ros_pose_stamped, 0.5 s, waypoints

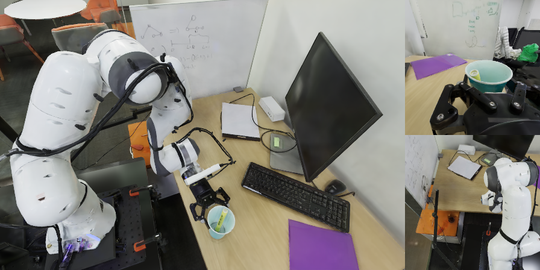R 428 -149 102, 23 -96 -14, -97 -24 1, 88. Camera 265 -341 821, 24 62 -74, 95 -31 4
pose: {position: {x: 0.4281, y: -0.1488, z: 0.1024}, orientation: {x: 0.595, y: -0.465, z: 0.514, w: 0.408}}
gripper: {position: 0.0877}

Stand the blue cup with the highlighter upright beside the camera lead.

pose: {position: {x: 0.4191, y: -0.1505, z: 0.1301}, orientation: {x: 0.601, y: -0.475, z: 0.503, w: 0.400}}
